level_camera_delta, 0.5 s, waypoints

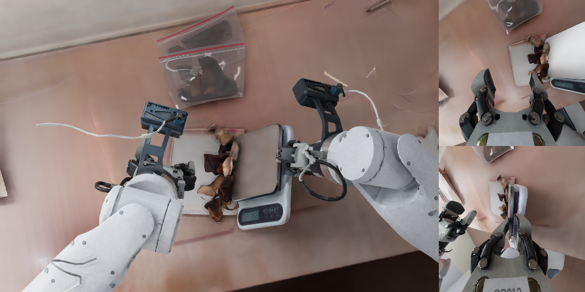R 105 1172 325, -48 84 26, 86 50 -1, 7. L -86 1178 321, 8 82 57, 97 6 -23, 75. Camera 1297, 0 96 28, 100 0 0

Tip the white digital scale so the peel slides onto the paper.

R534510498501501520493 L500500500500500500501
